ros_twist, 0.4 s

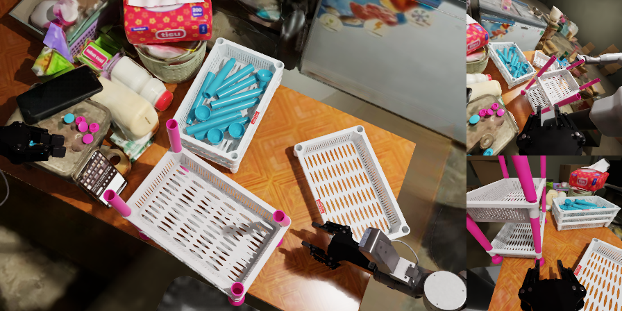R 380 -66 102, 7 92 -40, 100 -8 -3, 37. L 285 393 332, 44 -76 -47, -55 -65 53, 27. Camera 172 17 1018, 30 14 -94, 43 -90 0

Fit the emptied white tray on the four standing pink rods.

right_twist: {linear: {x: -0.024, y: 0.037, z: 0.001}, angular: {x: 0.08, y: -0.04, z: 0.08}}
right_gripper: {position: 0.038}
left_twist: {linear: {x: 0.000, y: 0.000, z: 0.000}, angular: {x: 0.00, y: 0.00, z: 0.00}}
left_gripper: {position: 0.027}
